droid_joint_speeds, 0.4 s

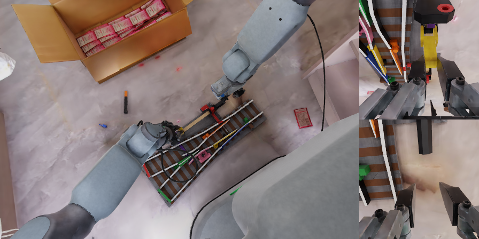R joints 29 80 -128 94 78 -31 -2, 340 -174 104, -1 -15 -99, 100 4 -1, 31. L joints 13 -38 70 -97 151 -19 -22, 323 82 118, 3 -51 -86, 100 6 1, 14. Camera 151 199 1089, 21 -14 -97, -55 -84 0

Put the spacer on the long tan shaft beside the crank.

[0.00, 0.00, 0.00, 0.00, 0.00, 0.00, 0.00, 0.69, -0.11, -0.03, 0.16, 0.02, -0.09, 0.05, 0.07, 1.00]
